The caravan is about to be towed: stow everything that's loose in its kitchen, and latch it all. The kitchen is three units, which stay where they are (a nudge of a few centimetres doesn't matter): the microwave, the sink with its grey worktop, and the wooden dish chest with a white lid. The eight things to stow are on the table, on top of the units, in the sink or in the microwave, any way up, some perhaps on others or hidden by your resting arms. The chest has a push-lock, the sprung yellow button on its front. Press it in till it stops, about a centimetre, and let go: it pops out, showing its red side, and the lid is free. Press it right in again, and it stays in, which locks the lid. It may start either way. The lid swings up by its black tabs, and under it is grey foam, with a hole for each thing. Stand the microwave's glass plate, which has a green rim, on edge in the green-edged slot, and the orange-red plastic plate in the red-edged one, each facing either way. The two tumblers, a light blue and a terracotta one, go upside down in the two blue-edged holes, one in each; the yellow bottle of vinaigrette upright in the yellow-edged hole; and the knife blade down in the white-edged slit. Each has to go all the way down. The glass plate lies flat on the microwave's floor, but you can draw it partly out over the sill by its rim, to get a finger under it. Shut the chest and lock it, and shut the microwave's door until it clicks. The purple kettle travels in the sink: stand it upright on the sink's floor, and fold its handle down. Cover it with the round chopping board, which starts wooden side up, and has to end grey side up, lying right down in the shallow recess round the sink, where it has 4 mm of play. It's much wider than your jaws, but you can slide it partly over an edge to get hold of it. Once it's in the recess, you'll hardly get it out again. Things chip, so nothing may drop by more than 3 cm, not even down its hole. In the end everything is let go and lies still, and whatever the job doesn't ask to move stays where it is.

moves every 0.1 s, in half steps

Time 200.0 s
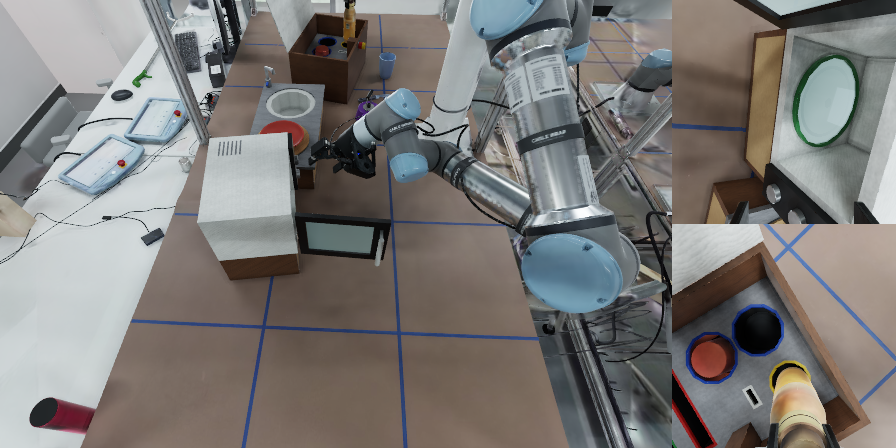C554 R515677686500600500573500569037 L485678428438577514422441478082

L443696422470466474500
L419684436467456461500
L418654453470454458500
L419624464474456460500
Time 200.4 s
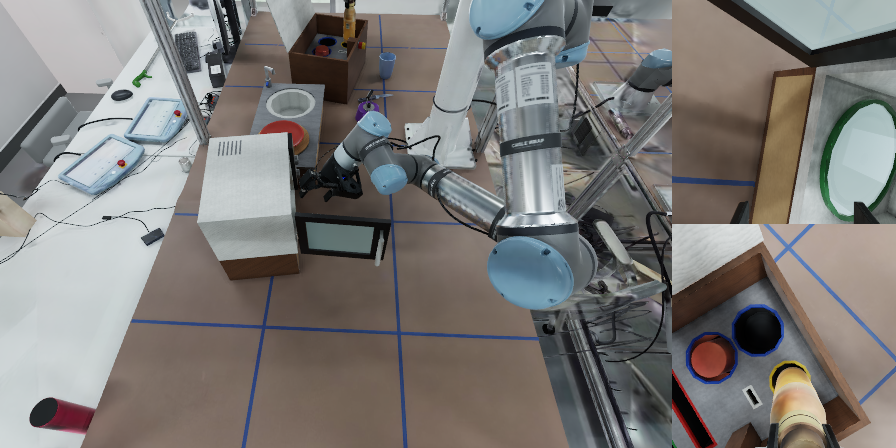C554 R515677686500600500573500569037 L477701419448585494419448473082

L442580477482466470500
L462548488488478482500
L479526493493488490500
L490512498498494495500
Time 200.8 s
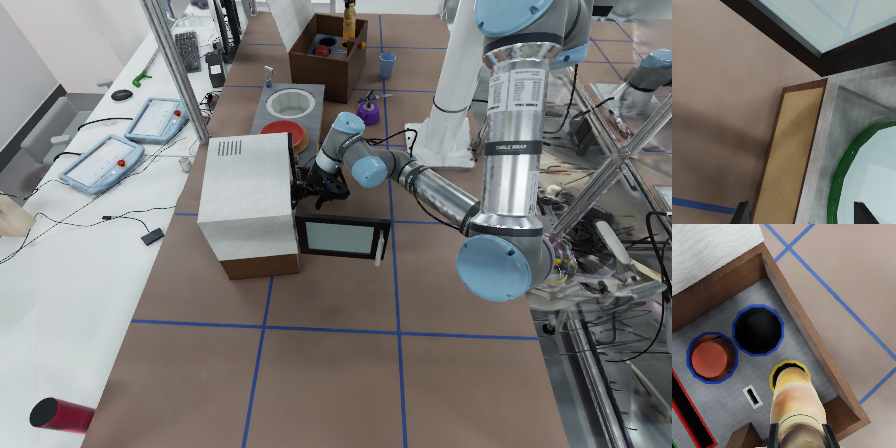C554 R515677686500600500573500569037 L472709417457589484417454467082

L496506500
L497504501
hold
hold
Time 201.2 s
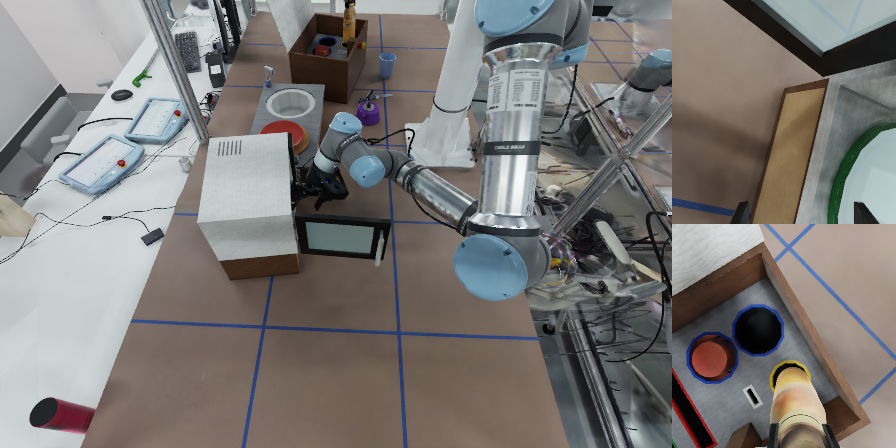C554 R515677686500600500573500569037 L471709417459589483417455466082

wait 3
R500502500
R498504499498500499490
R500508500
R500514500
R500518500
